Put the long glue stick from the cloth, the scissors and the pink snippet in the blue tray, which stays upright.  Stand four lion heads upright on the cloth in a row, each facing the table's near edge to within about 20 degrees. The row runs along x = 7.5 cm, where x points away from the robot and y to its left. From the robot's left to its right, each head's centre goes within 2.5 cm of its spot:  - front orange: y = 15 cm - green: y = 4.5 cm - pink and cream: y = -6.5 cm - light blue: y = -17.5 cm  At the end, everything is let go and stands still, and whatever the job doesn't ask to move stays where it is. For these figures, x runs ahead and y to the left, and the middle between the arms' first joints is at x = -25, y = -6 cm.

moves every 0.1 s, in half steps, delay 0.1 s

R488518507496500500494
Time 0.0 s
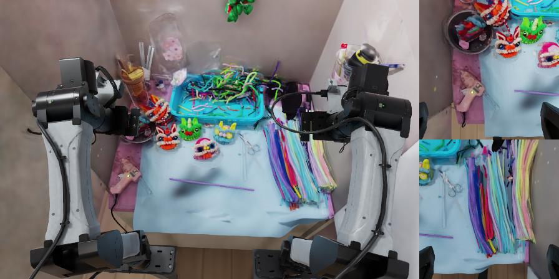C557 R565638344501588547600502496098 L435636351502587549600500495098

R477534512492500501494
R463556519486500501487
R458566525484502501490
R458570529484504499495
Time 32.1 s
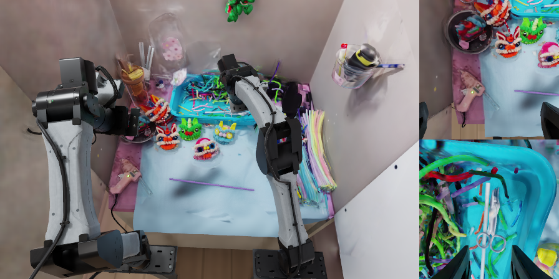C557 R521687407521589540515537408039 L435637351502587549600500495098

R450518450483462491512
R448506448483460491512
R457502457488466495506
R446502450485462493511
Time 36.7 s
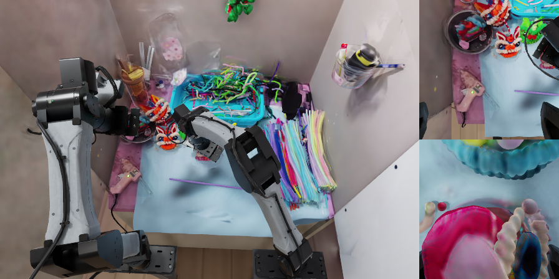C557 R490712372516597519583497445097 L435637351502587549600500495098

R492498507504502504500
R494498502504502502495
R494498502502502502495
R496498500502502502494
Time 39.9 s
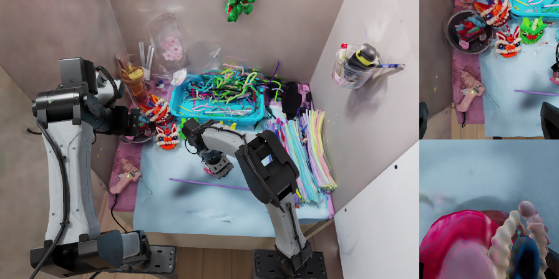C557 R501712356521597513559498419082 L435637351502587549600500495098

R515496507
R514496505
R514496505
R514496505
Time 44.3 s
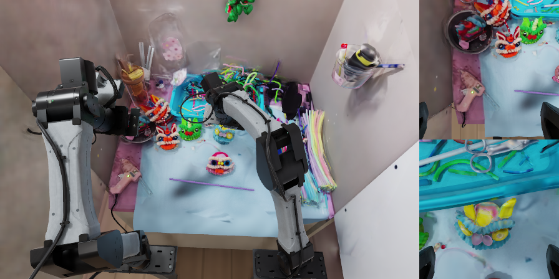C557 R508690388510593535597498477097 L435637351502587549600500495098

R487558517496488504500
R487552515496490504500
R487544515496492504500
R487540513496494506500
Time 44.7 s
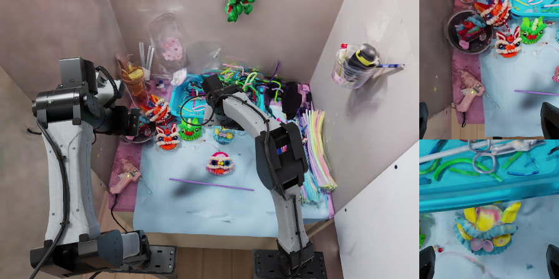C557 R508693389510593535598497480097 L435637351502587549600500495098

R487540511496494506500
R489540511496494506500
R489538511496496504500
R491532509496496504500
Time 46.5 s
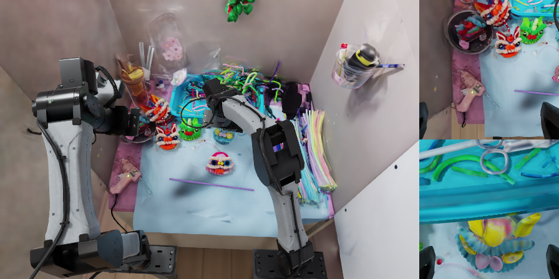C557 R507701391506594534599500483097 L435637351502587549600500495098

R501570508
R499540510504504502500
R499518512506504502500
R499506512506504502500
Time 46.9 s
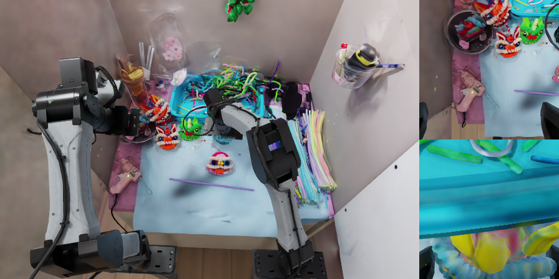C557 R507711390507594532598498483097 L435637351502587549600500495098

R499504508504504500500
R500506506502504500495
R502506504500504500495
R502506502500504498494
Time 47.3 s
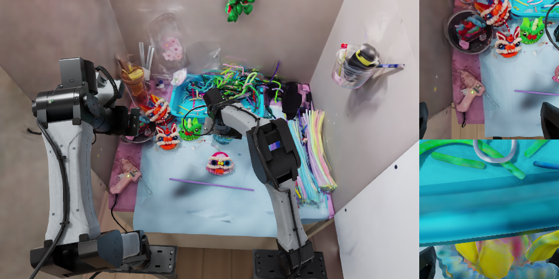C557 R507711391506594534598500482094 L435637351502587549600500495098

R502506502500504498494
R502504502500504498494
R500500502502502500494
R500496502502500500494
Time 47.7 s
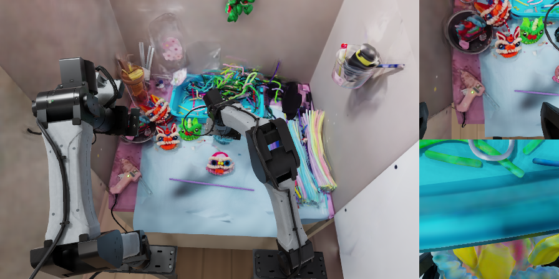C557 R507712391507594533598499481086 L435637351502587549600500495098

R500496502502500500494
R500496502502500500494
R500498500500500500494
R498498500500500500495
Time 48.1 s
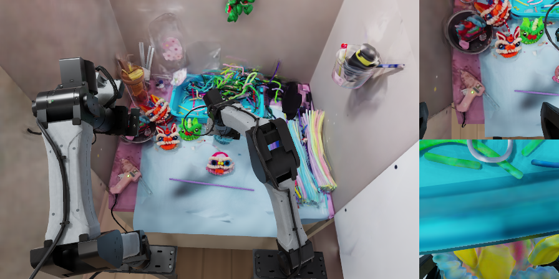C557 R507712392507594534598499480081 L435637351502587549600500495098

R498498500500500500495
R517486489500500500507
R536476477
R559464461500498500500
R574452448500494500500
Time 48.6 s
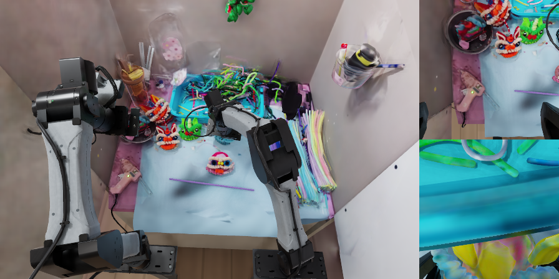C557 R510712390508594534598499479081 L435637351502587549600500495098

R574446448502490500500
R540448473506490504500
R526456468506478506500
R523470454507468508500
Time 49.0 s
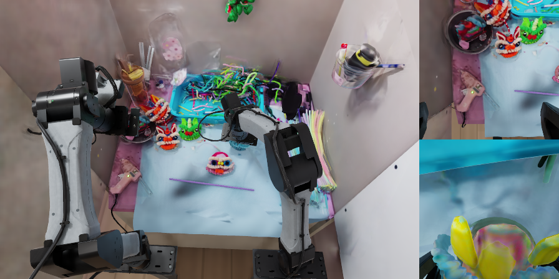C557 R522707382511594532598496479081 L435637351502587549600500495098

R535482431502460506500
R525476456505468508500
R513472463509466507500
R507476455509464509500
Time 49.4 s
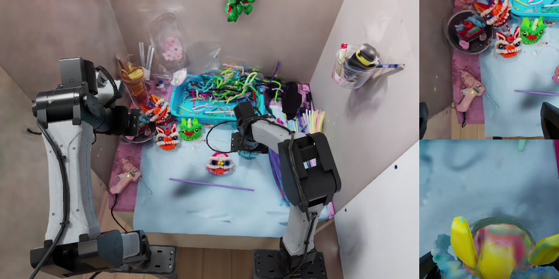C557 R529707372507595531600496491081 L435637351502587549600500495098

R509482439507464508500
R502486444507468508500
R491488459509474507500
R483494467507478508500
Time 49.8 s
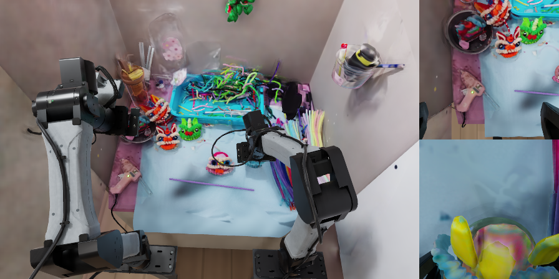C557 R533707362502595532600497503081 L435637351502587549600500495098

R482494473507480508500
R483498485507484508500
R483500493507488508500
R484502499507490508500
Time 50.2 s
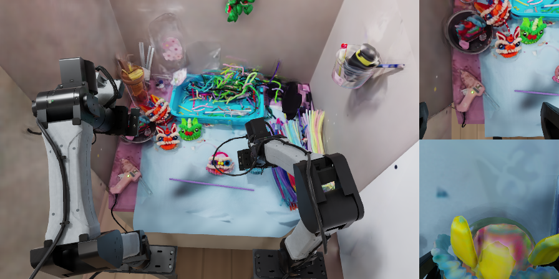C557 R533709358500595532600497508081 L435637351502587549600500495098

R484504501507490508500
R484508499504492506500
R484510499502492506500
R484508499502492506500
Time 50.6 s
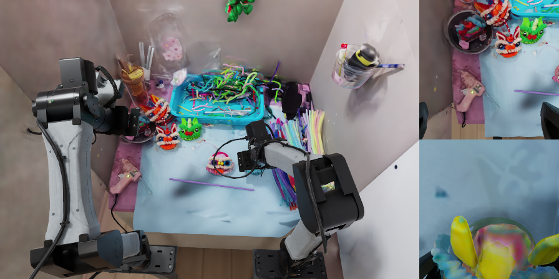C557 R533710358500594534600497509081 L435637351502587549600500495098

R486508497500492506500
R485506493500492506500
R485504493498492506500
R487504493498492504500
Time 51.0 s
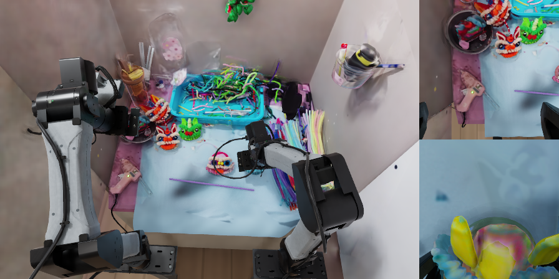C557 R533711358499594535600497509081 L435637351502587549600500495098

R487504493498492504500
R488504495498494504500
R490502495498494504500
R492500499
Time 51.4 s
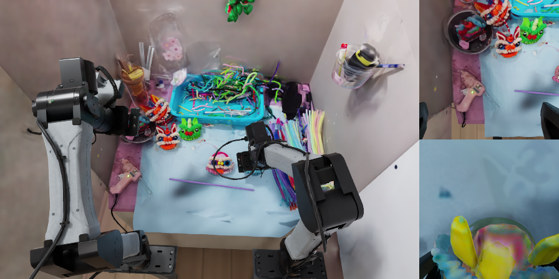C557 R532711358497594534599499511081 L435637351502587549600500495098

R496500498
hold
hold
hold
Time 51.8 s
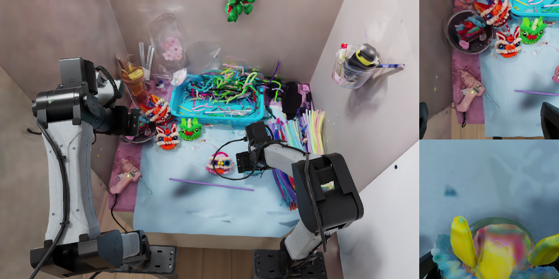C557 R531711358496594534599500512081 L435637351502587549600500495098

hold
R500498500502502498517 L507516512
R500500500502502498517 L514532525498496500500
R502482500502502500510 L521552541498494500500
R504462502 L522560554500490500500
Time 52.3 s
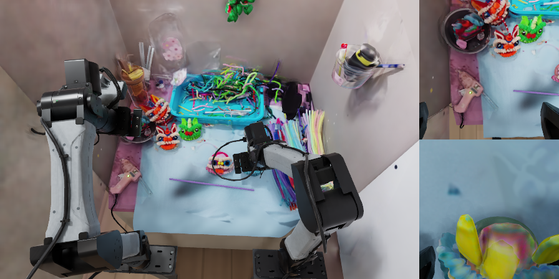C557 R531711357495594534599500513097 L436640352503588548600500494098

R504448502 L519562561502488500500
R506420504 L517562567504486500500
R509400507 L517560569504484502500
R514390503 L519560571506484502500
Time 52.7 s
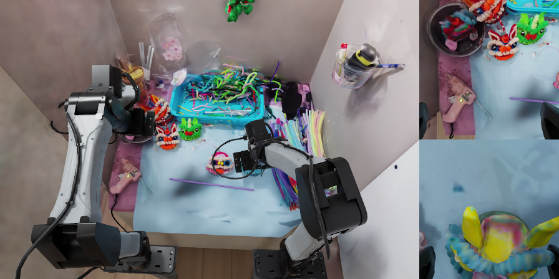C557 R531706357495594534599500513097 L441651359502589545600499496098

R514418497 L512542553506486502500
R527428484498504498500 L510542551506486502500
R542430475498508498500 L512542553506486502500
R552416474502508498500 L519558561504488502500
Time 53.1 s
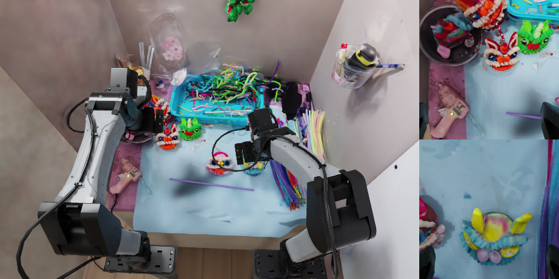C557 R532694357495593536599500513097 L444658366500589545600500500098

R541420485506508500500 L516552549500490500500
R539420485506506500500 L514552549502488500500
R543422481502506500500 L514550553504488502500
R550414476502506500500 L520560557502488502500
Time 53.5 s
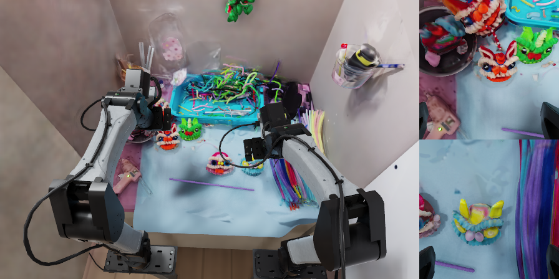C557 R538684355497593538600500509097 L448667373499590544600499503098

R541424481504504502500 L516552547502490502500
R538424477504504502500 L511556539502488502500
R540424473502504502500 L509558535504488502500
R548414472504506502500 L511570537502488502500
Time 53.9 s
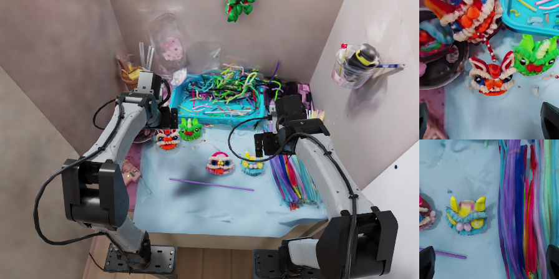C557 R544673353498592540600500505097 L451675379498590544600499506098

R538424477506504502500 L508562529500490502500
R536424473506504502500 L502552522502492502500
R538424471 L497540514504492502500
R544414471504504502500 L497542510504494502500
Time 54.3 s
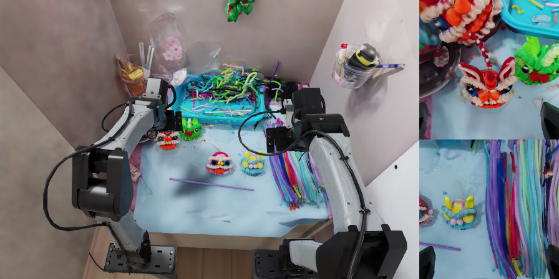C557 R551663351499591542600500502097 L453684383497590543600499509098

R536426473 L497538508502494502500
R530432470504502502500 L497528508
R528438470502502502500 L496516506
R530434472 L496510506
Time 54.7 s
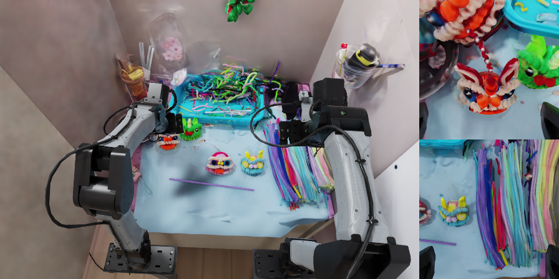C557 R557653348500590544600500499097 L452688383496590544599499510098

R528440476504502502500 L496510502
R520454476 L496512500
R517466481498500502500 L496512500
R513470483 L498512498
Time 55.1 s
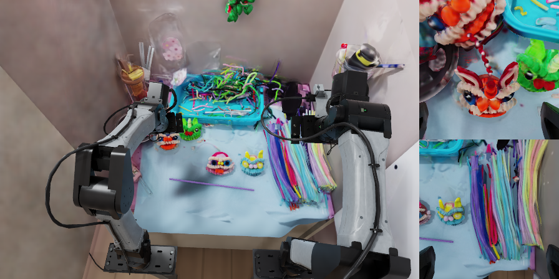C557 R561644346501588547600500497097 L452688384496589545599499511098

R511474487500502502500 L498510498
R509478487 L500504498
R509478489
R511474491
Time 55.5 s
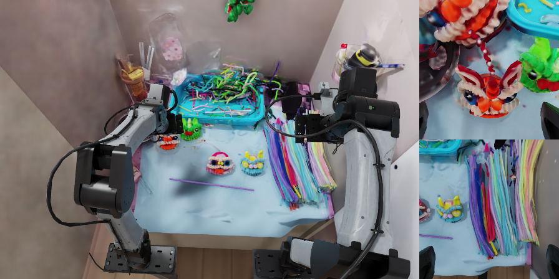C557 R563642345501589546600501497097 L452690384495590544599500512098

R512474493
R508480493
R504486494
R502490494
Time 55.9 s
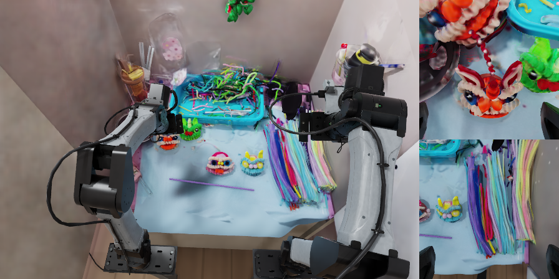C557 R564640344501589547600500496097 L452690384494590544599500512098

R504490496
R504490498
R502490498
R500494498
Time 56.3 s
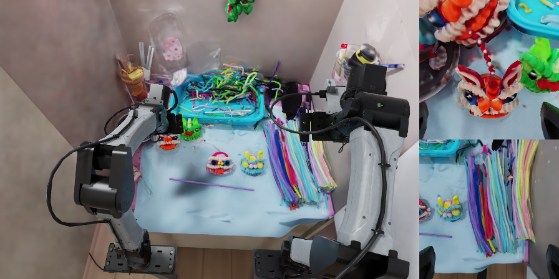C557 R565639344501588547600501496097 L452690384494590544599500512098

hold
hold
hold
hold
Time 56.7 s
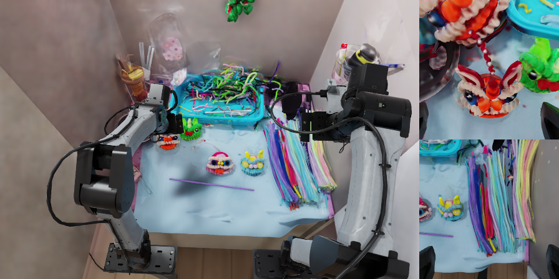C557 R564638343500588547600501496097 L452690384494590544599500512098

hold
L502518498
L506536498
L506558498
L506568502
L503566510
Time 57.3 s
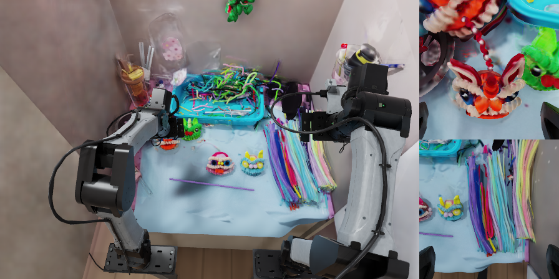C557 R564638343500588547600501496097 L453696382495590543599501511098

L501558516
L502550522506498500500
L500546522508498499500
L499530518506498500500
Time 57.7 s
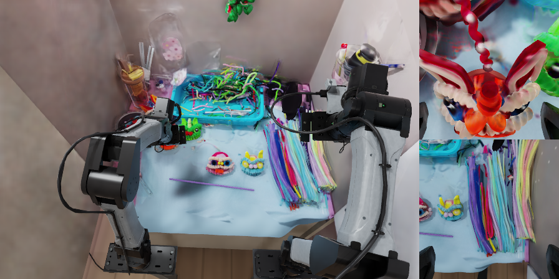C557 R564638343500588547600501496097 L453706383495591542599501511098

L499514512
L499502510
L497498508
L496500504502498500495
